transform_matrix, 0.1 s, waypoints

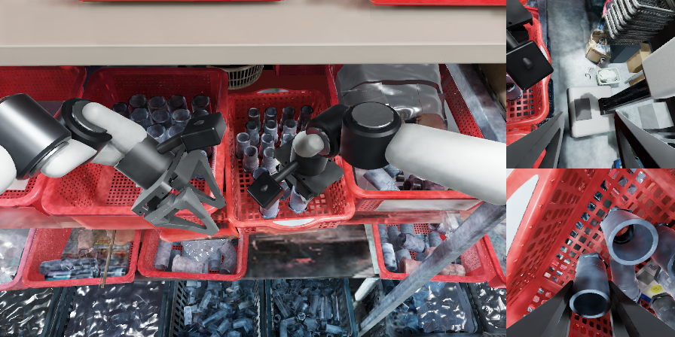R 474 -4 59, 0 0 -100, 79 61 0, 33. L 367 138 180, -33 -70 -64, -93 14 33, 49. Camera 139 92 600, 58 -2 -81, -2 -100 1
right matrix: -0.611 0.791 -0.004 0.474 0.791 0.611 0.003 -0.004 0.004 -0.001 -1.000 0.059; gripper: 0.033
left matrix: 0.141 -0.935 -0.326 0.367 -0.701 0.138 -0.700 0.138 0.699 0.327 -0.636 0.180; gripper: 0.049

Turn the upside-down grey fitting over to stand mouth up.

right matrix: -0.615 0.789 0.000 0.472 0.789 0.615 0.001 -0.006 0.001 0.000 -1.000 0.053; gripper: 0.000
left matrix: 0.139 -0.935 -0.327 0.366 -0.702 0.140 -0.698 0.137 0.698 0.327 -0.637 0.179; gripper: 0.050
